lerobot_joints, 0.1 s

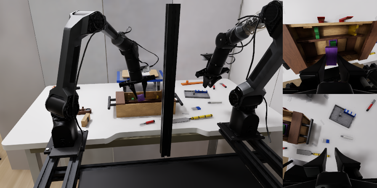R joints 8 67 -33 1 40 -8, 229 -270 132, 32 8 -94, 26 -97 0, 22. L joints -39 112 -73 -16 53 -28, 257 31 81, -11 -20 -97, -2 -98 21, 31. Camera -617 126 475, 91 -10 -40, -11 -99 0
{"right_j1.pos": 7.5, "right_j2.pos": 66.6, "right_j3.pos": -32.8, "right_j4.pos": 1.2, "right_j5.pos": 40.1, "right_j6.pos": -8.4, "right_grip.pos": 22, "left_j1.pos": -39.5, "left_j2.pos": 112.1, "left_j3.pos": -73.0, "left_j4.pos": -16.2, "left_j5.pos": 53.2, "left_j6.pos": -28.5, "left_grip.pos": 31}

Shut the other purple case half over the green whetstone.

{"right_j1.pos": 7.5, "right_j2.pos": 66.6, "right_j3.pos": -32.8, "right_j4.pos": 1.2, "right_j5.pos": 40.1, "right_j6.pos": -8.4, "right_grip.pos": 22, "left_j1.pos": -40.4, "left_j2.pos": 113.9, "left_j3.pos": -73.1, "left_j4.pos": -18.6, "left_j5.pos": 50.2, "left_j6.pos": -29.2, "left_grip.pos": 0}
